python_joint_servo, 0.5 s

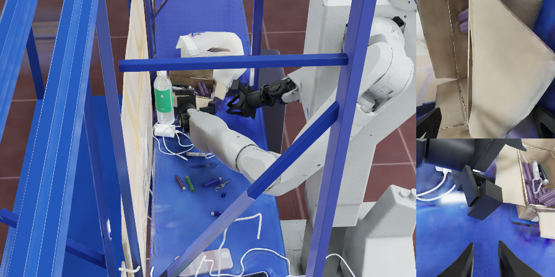R joints 40 -14 12 129 -11 -32 -38, 336 -238 87, 77 -31 -55, -22 -95 22, 23. L joints 36 8 -74 -67 -60 -24 3, 494 -324 52, 10 -93 -34, -3 34 -94, 89. Camera 503 1522 1564, -4 -74 -68, -100 5 0
right.servo_j([0.699, -0.236, 0.218, 2.246, -0.197, -0.562, -0.660])
right.gripper.move(0.023)
left.servo_j([0.625, 0.136, -1.291, -1.173, -1.041, -0.413, 0.056])
left.gripper.move(0.089)

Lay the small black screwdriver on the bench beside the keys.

right.servo_j([0.705, -0.232, 0.217, 2.245, -0.198, -0.557, -0.665])
right.gripper.move(0.024)
left.servo_j([0.622, 0.141, -1.286, -1.180, -1.030, -0.407, 0.073])
left.gripper.move(0.090)
